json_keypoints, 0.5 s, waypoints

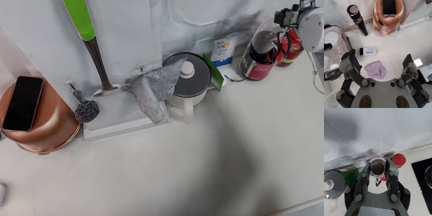R 653 -497 290, 76 -21 -62, -26 -97 1, 39. L 355 446 303, 74 -30 -60, -38 -93 -1, 121. Camera 234 -10 866, 38 -11 -92, -28 -96 0
{"right": {"points": [562.4, -472.1, 364.0, 661.1, -468.9, 289.6, 645.8, -525.9, 290.4]}, "left": {"points": [265.9, 482.0, 374.8, 328.5, 381.1, 302.5, 381.9, 511.2, 303.9]}}

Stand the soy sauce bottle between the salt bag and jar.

{"right": {"points": [569.9, -471.0, 364.4, 666.1, -486.8, 293.7, 660.9, -506.1, 293.8]}}
